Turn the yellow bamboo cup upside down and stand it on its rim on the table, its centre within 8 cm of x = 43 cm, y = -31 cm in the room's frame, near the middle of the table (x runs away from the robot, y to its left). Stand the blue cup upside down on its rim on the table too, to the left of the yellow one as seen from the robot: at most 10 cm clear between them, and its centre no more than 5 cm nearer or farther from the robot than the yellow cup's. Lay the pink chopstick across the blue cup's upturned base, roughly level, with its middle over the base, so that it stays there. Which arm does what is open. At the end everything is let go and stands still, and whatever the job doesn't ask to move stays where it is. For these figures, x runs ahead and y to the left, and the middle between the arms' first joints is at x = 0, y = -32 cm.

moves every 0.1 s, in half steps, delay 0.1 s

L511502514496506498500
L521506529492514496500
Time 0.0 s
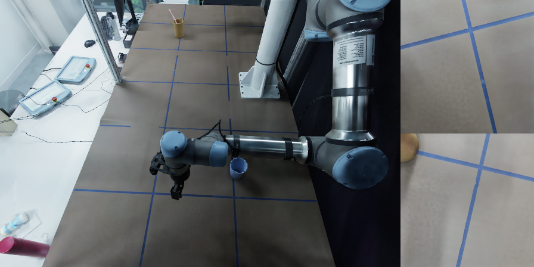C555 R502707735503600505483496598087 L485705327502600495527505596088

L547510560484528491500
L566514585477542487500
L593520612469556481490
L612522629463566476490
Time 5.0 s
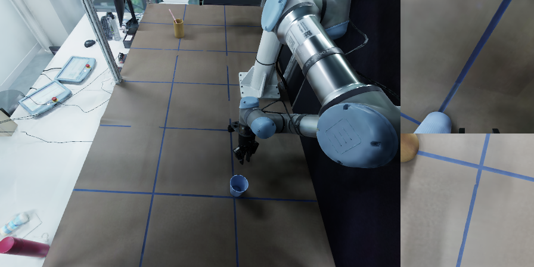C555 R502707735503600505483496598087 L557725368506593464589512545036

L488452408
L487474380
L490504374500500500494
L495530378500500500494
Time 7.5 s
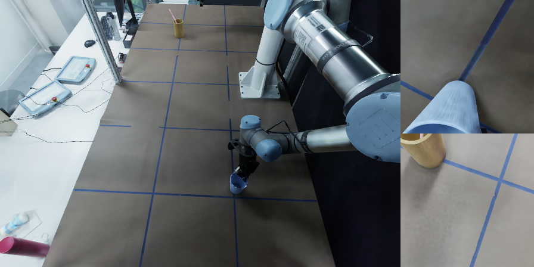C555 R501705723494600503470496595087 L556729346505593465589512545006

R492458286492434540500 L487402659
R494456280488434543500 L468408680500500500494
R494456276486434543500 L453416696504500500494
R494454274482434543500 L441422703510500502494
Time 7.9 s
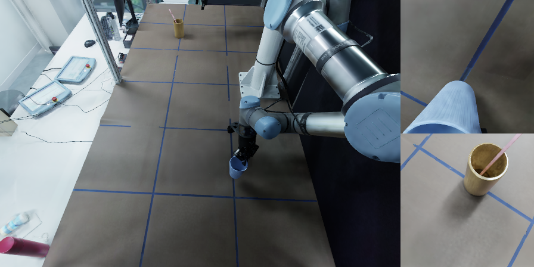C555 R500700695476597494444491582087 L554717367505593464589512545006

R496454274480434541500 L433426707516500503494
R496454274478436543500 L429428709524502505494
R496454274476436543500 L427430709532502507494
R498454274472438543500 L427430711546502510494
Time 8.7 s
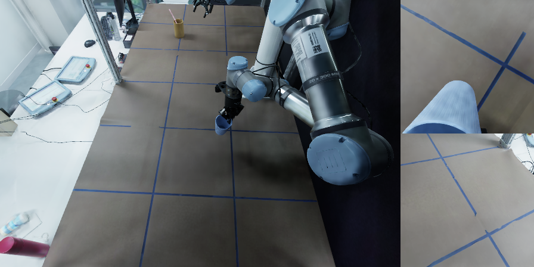C555 R498690641456579457414478547087 L537701417498600495589504546006

R498454276458442536500 L425430714583512518494
R498454276454444536500 L425430714585514518494
R498454276451446534500 L425428714583516518494
R500452276447448532500 L427428713583520520494
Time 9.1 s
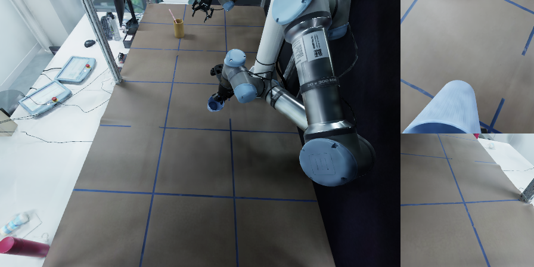C555 R498684614459563434409472530087 L528694443491595530591495541006

R500452276445448532500 L427428711581522522494
R500452278443448531500 L427428711579524523494
R500452278441450529500 L429426709579526525494
R500452280441450527500 L429426709577528525494
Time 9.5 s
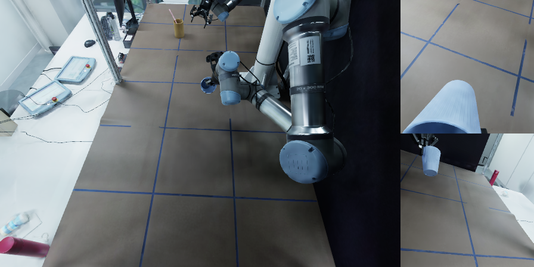C555 R497679588468540414408465517087 L519686469488578561595491530006

R502452280441450525500 L429426709577530525494
R503454296443454523500 L431426709575530525494
R504458312447458520500 L431428709573530527494
R503466350457466516500 L445440697559526523494
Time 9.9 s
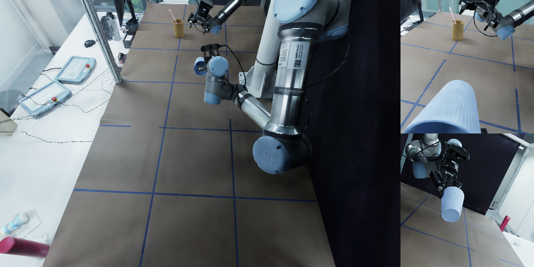C555 R497674562484516403409458508087 L510677494490554584599494516006

R503472382466474512500 L456450686547520520494
R503482422478482507500 L475466651533514513494
R502488452486490505500 L487478621520508507494
R501494474492494502500 L494488580512504503494
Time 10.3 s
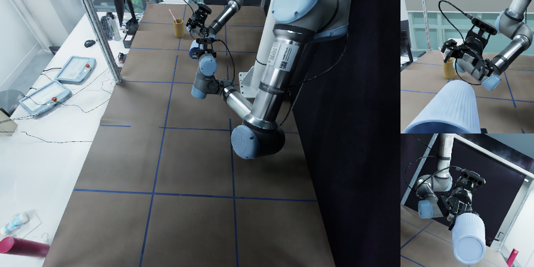C555 R497671550493503400411455505087 L506672513493538592600499508006

R501498488 L498494548506502502494
R500498494 L499496526
L501498514
L500498506
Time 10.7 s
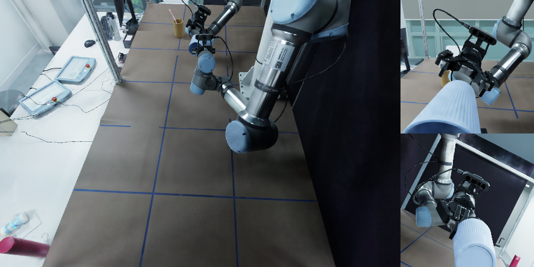C555 R497670548495500400411455505087 L505671521494534594600500507006

hold
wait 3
R501500486
R501500470
R500500444502500500500
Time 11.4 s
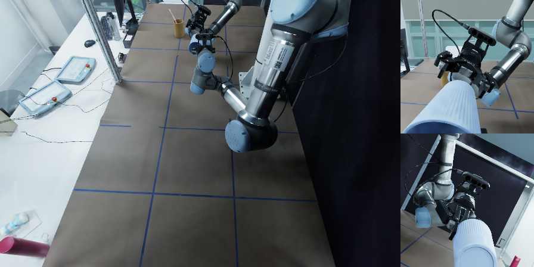C555 R497670547495500400411455504087 L505671521494534594600500507006

R497498422
R497500424
R495500430
R498500450502500500460
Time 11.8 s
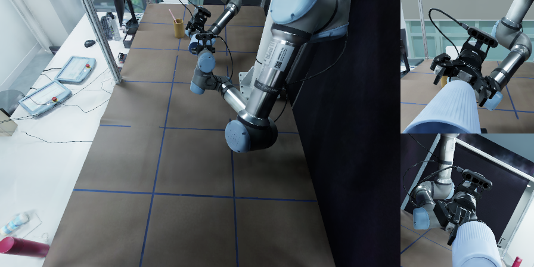C555 R497670539495501400411455504087 L505671521494534594600500507006

R497500468502500500460
R499500482500500500460
R498500492
R500502496500500500460
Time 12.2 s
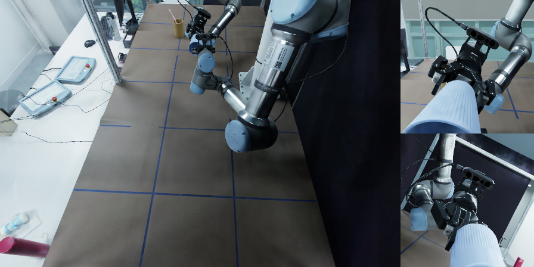C555 R497670535495501400411455504067 L505671521494534594600500507006

R500500498500500500460
R500500498500500500460
R500500498500500500460
hold
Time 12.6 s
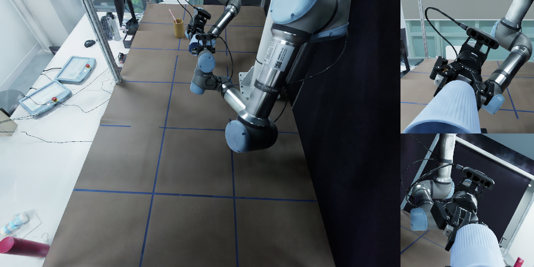C555 R497670534495501400411455504062 L505671521494534594600500507006

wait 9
L500500502500500500530
L500500502500500500530
L500500502500500500530
L500500502500500500530
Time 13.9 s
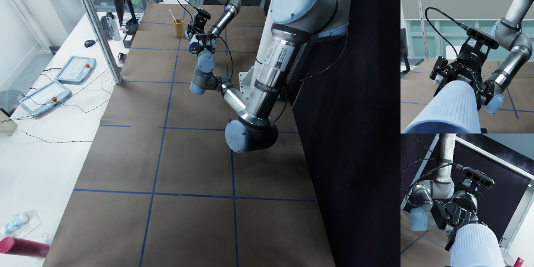C555 R497670534495501400411455504062 L505671521494534594600500507013

L500500502500500500524
L500500502500500500509
hold
hold
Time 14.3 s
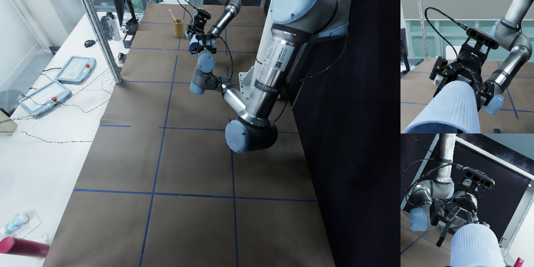C555 R497670534495501400411455504062 L505671521494534594600500507036

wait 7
L499500478
L498500458
R498510492508502500490 L494498412502500502500
R497520484518506499490 L488496372504502504500
R497542468536510498490 L479488335511506514506
R496560452554516498490 L469484307519508521506
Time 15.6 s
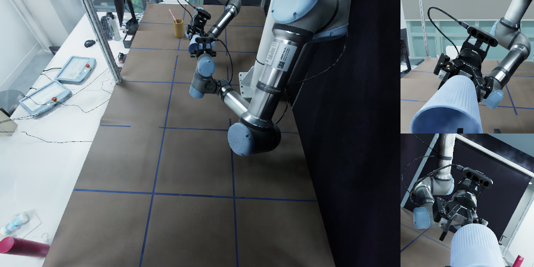C555 R496671534494504400411455503062 L505671513494534594600500506037

R499580438570518497490 L461482290525512533530
R499594428584520496490 L456478280532516541530
R499604424592520496490 L454476274536520550540
R501608422596518496490 L454476270539522556540
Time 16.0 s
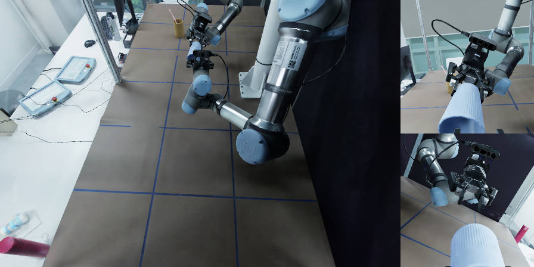C555 R495679526487530405410456498062 L500669489495524597599512502047

R501608424600514494490 L456478284537522558537
R503606424600508492490 L461480298535522557523
R505604426602502489490 L469482337528518547515
R505602426602496487490 L476486371522516539507
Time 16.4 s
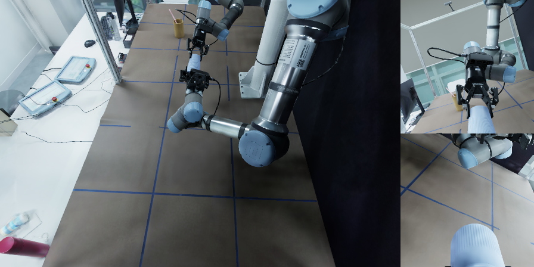C555 R494694515482569430409462485062 L494666461501506600593537497085

R505598426601490483490 L484490415513510525500
R505598428601488481490 L490494448509506516500
R507598428599484478490 L495496472504504508500
R507598428599484478490 L497498486
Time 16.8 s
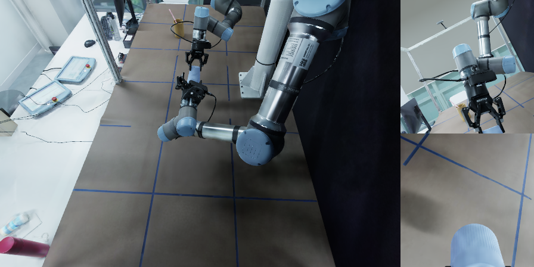C555 R494707506489593464407478469062 L492666451505501600589546495088

R507612442579486480490 L498498492
R508624456561488483490 L500498496
R509616472538492488490
R507604484522494493490
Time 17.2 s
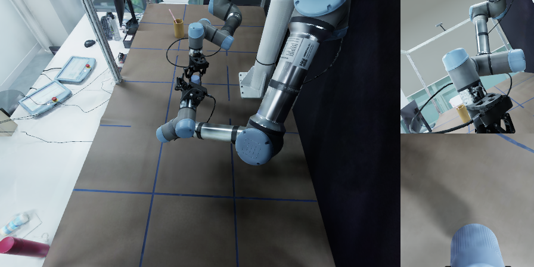C555 R494721500498600495408496460062 L492665450506500600588547495088

R506580490512496495490
R506558492
R504536494
R504520494
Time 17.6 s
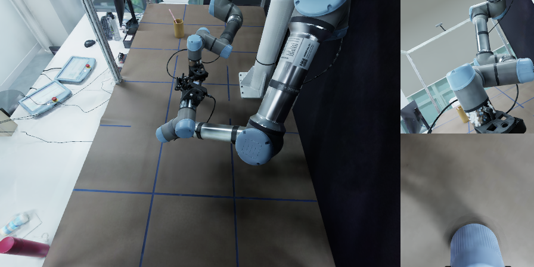C555 R494730499500600500409500459062 L492665450506500600588547495088

R504510494500500500526
R504504494500500500526
R504502496498500500526
R502500496498500500526
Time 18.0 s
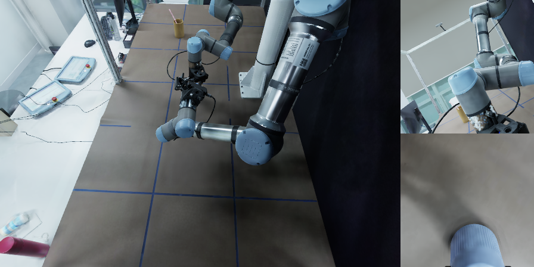C555 R495732499500600500409500459066 L492665450506500600588547495088

R502500498500500500522
R500500500500500500505
hold
hold
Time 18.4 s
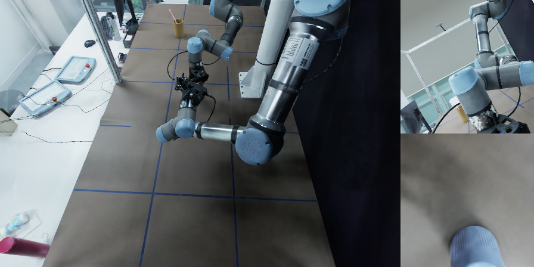C555 R495732499500600500409500459087 L492665450506500600588547495088

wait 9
R500478500
R500456500
R497414512
R493378522502500502500
R479380573506496506500
R465394622512494509500
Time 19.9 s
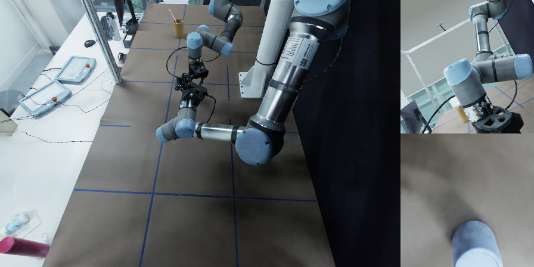C555 R494721500499600501409500458087 L492665450506500600588547495088

R453422666517492511500
R445446699521492513500
R441458713523490513495
R440466721523490513495
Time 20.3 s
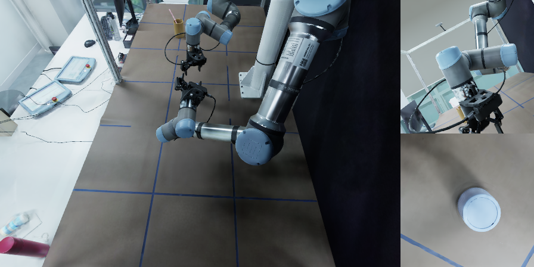C555 R488712520494600507410498455087 L492665450506500600588547495088

R438470725523490513489
R438472727523490511489
R438472727525490511485
R438472727524490509485
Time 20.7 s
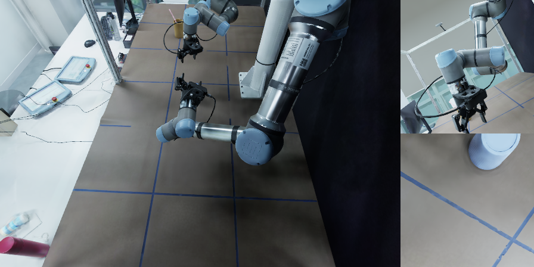C555 R480708547489598516413498451077 L492665450506500600588547495088

R438472727524492509480
R438472727524492507481
R438474727524492507480
R438474727526492505482
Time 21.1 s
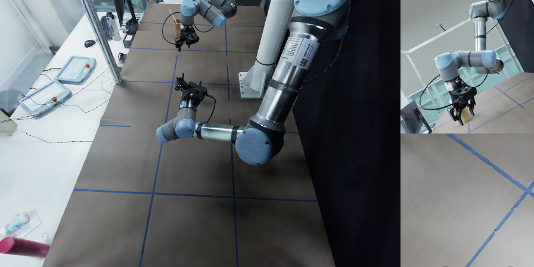C555 R474705570485596525414500449063 L492665450506500600588547495088

R438474727526492503487
R438472727526494503488
R438472727526494501494
R438472727526494501500
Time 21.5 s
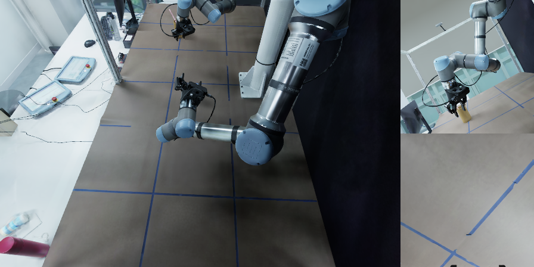C555 R465702601482592535416505446046 L492665450506500600588547495088

R438472727526494499500
R438472725526496497500
R438472725524496497500
R438472725524496495500
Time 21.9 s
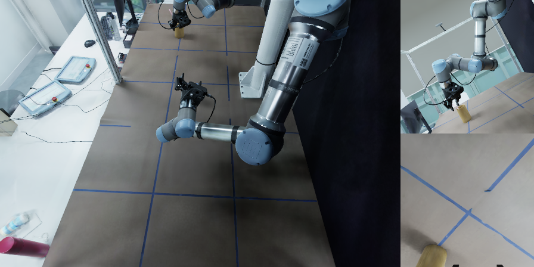C555 R457698628482588545417511445045 L492665450506500600588547495088

R438474727524498493500
R440474727524498493500
R440474727524498493500
R440474727524498491500
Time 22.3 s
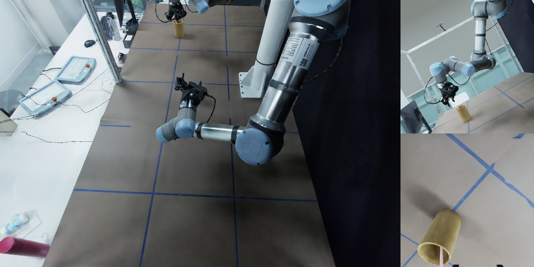C555 R450696651483584552418518445045 L492665450506500600588547495088

R443476713522498491500
R447478699522498491500
R457482660518500493500
R468486626514500495500
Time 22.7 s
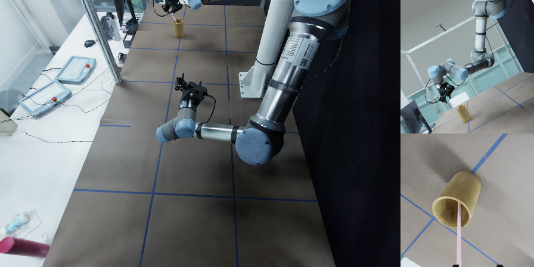C555 R443693677485579559420525446045 L492665450506500600588547495088

R480492583508500496500
R488496551
R493498526
R497500514
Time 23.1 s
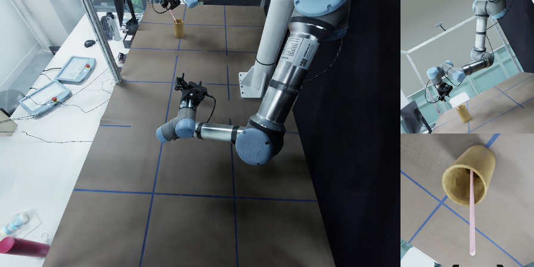C555 R440691689487577563420529447045 L492665450506500600588547495088

R498500506
hold
hold
hold
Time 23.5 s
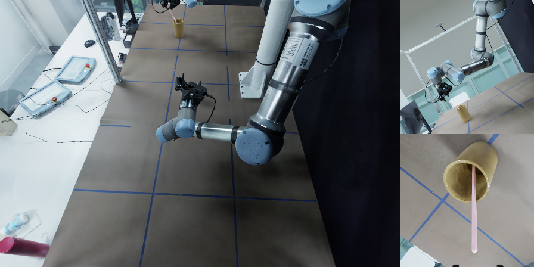C555 R440691690487577563420530448045 L492665450506500600588547495088

hold
R508514498
R512526497
R520554503500502502492
R524578509500502502492
R521590521500502502486
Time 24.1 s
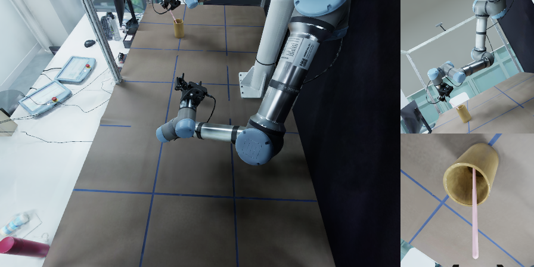C555 R441694690487577563420529448045 L492665450506500600588547495088

R515596531500500502486
R509582532500500502490
R505568530500500500491
R503546520
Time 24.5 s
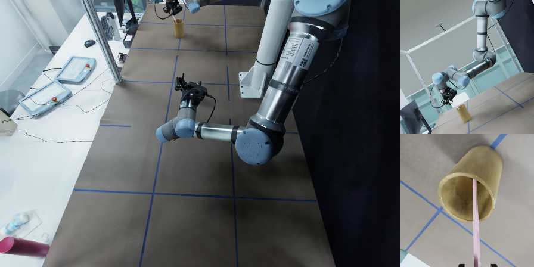C555 R443704693487577563419529448031 L492665450506500600588547495088

R503528512
R502516506
R502508502
R502506500
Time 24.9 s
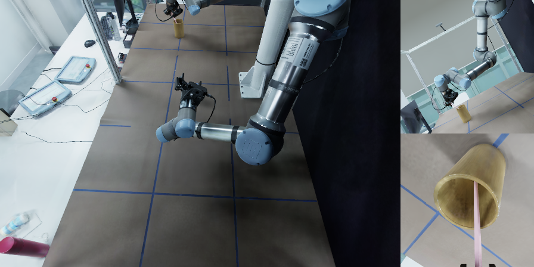C555 R443708695487577563419529448028 L492665450506500600588547495088

hold
hold
hold
hold
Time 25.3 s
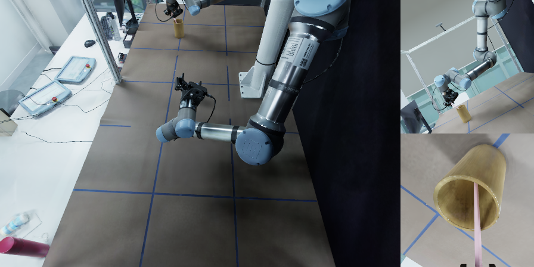C555 R443709695487577563419529448028 L492665450506500600588547495088

hold
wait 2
R498498500500500500472
R500498500500500500472
R500498500500500500472
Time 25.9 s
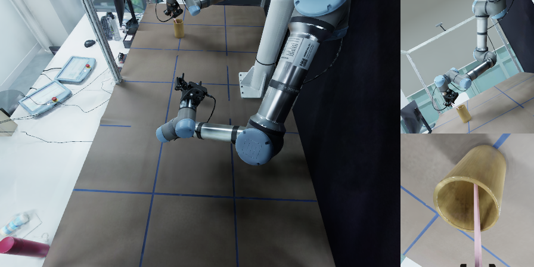C555 R443709695487577563420529448028 L492665450506500600588547495088

hold
R494478502500500500487
R490458504500500500492
R480414509500500502492
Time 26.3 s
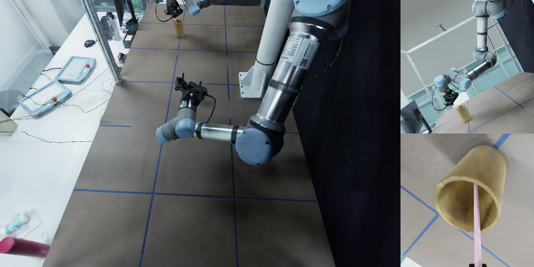C555 R443708695487577563420529448008 L492665450506500600588547495088

R472376511500500502492
R467336515
R461308518
R473316485496502508492
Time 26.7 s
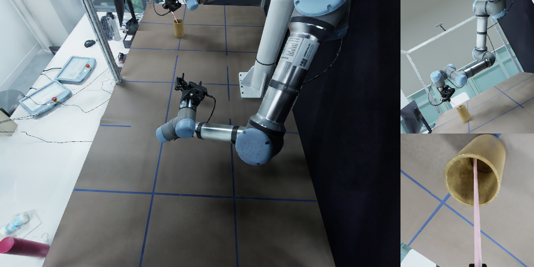C555 R440693697487576563419529448008 L492665450506500600588547495088

R486330455493504514492
R514390399485508525492
R538446356479512531492
R556492323474516537492
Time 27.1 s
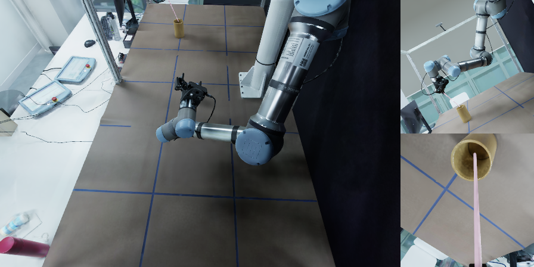C555 R439675690483578561416521449008 L492665450506500600588547495088

R569524303470518539492
R577540294468520539492
R579548290466520540492
R581550288464520540492
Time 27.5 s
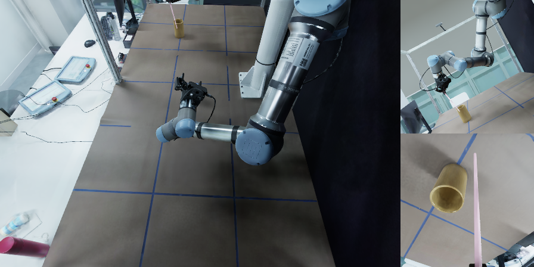C555 R447678667474581552411501455008 L492665450506500600588547495088

R581550286462522538492
R581550286457522534492
R583550286455524532492
R583550286453526528492
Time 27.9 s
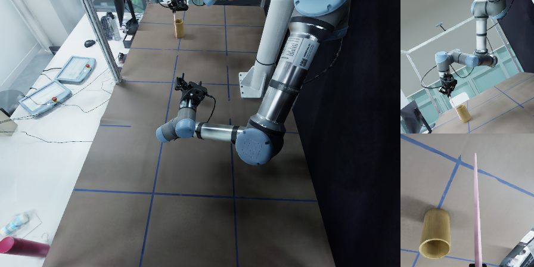C555 R456684641466584542409481464008 L492665450506500600588547495088

R582550284451526526492
R582550284449528522492
R580550282447528520492
R582550282445530516492
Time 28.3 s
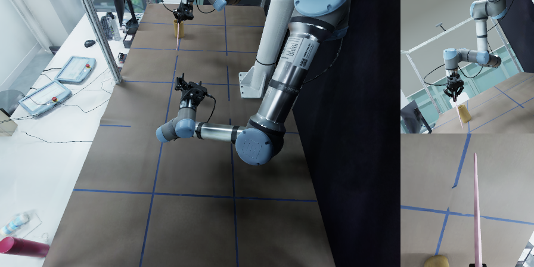C555 R465690619461587531408467478008 L492665450506500600588547495088

R582550282444530512492
R582550280442532509492
R582548280442532505492
R582550282442534501492
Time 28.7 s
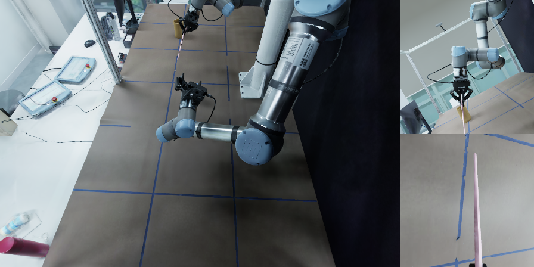C555 R475697590459590513409458501008 L492665450506500600588547495088

R582550282442534499492
R584550282442536493492
R584550282441536489492
R584550282443536485492
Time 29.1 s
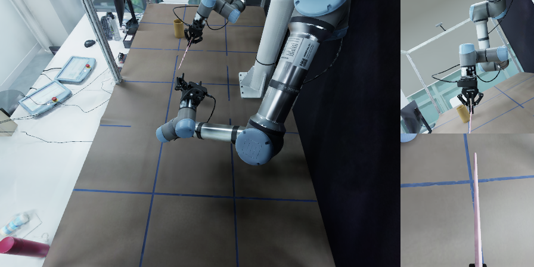C555 R484702568460592499410461521008 L492665450506500600588547495088

R584550282443536481492
R584550282443538479492
R584550284443538477492
R579546298447536476492
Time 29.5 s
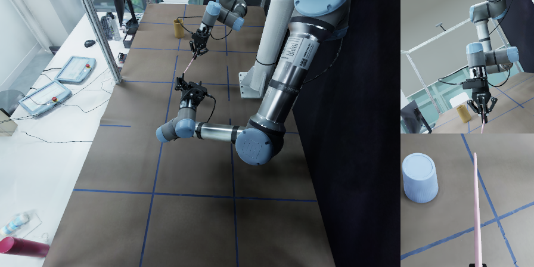C555 R495709539466592481414477545008 L492665450506500600588547495088

R574542313451534476492
R561534347459526480492
R549526380469520483492
R532518420479514489492
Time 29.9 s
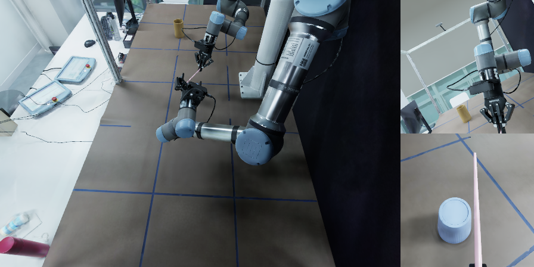C555 R502713520470590469419493558008 L492665450506500600588547495088

R520510451488508493492
R511506473494504496492
R507502486
R504500492
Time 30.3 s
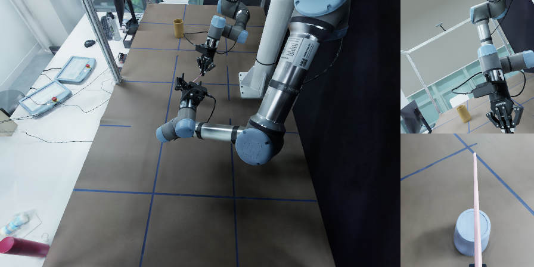C555 R505715512472589465421499561008 L492665450506500600588547495088

R504500494
R502500496
hold
hold
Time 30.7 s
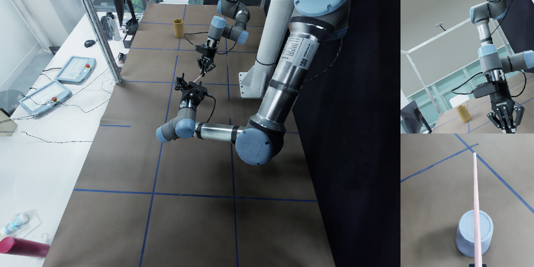C555 R505715512472589464421500561008 L492665450506500600588547495088

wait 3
R498514502
R496530502498500502492
R496548502
R496564502
R498562504
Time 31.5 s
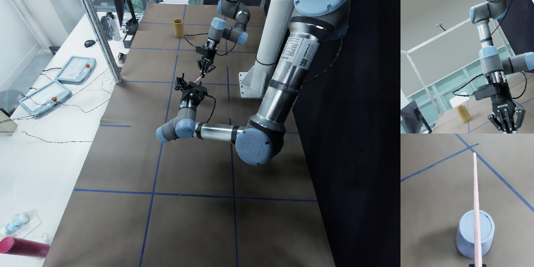C555 R505719511471589463421500561008 L492665450506500600588547495088

R498552504
R498536504
R500524504
R500514502500500500528
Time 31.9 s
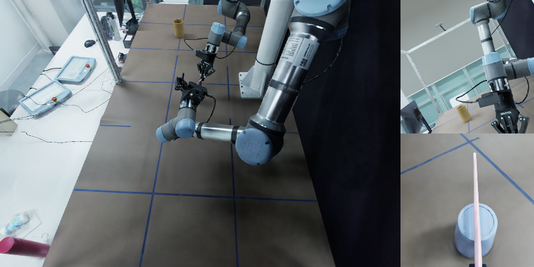C555 R505724511471588463421500561008 L492665450506500600588547495088

R500508502500500500528
R500506502500500500528
R500504502500500500528
R500504504500500500516
